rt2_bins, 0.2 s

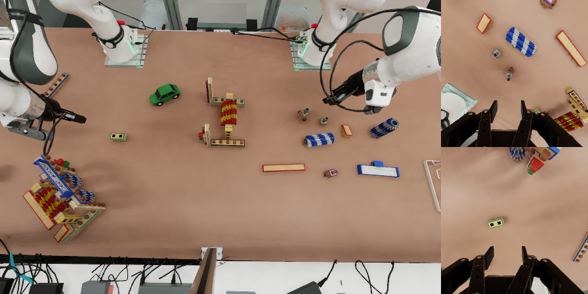R 492 -524 230, -25 3 -97, -27 -96 4, 57. L 396 439 248, -24 -22 -95, 70 -71 -1, 50. Camera 839 24 935, -32 0 -95, -1 100 0

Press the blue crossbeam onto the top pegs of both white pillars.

0 122 113 128 128 128 126 90 128 128 128 128 128 128 109
